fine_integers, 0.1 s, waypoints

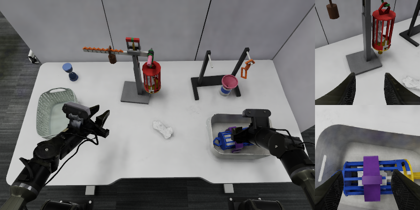R 262 -294 149, 53 10 -84, 15 -99 -3, 57. L 295 192 244, 78 -42 -46, -47 -88 0, 33. Camera -1 11 857, 46 0 -89, -1 -100 0
26200,-29391,14913,-29465,-2104,-8556,5735,29544,19218,24372,24172,-6094,14632,3317

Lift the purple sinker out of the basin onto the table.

24478,-30071,14732,-29810,-2212,-7996,5710,29537,19220,24452,24235,-6180,14601,3438
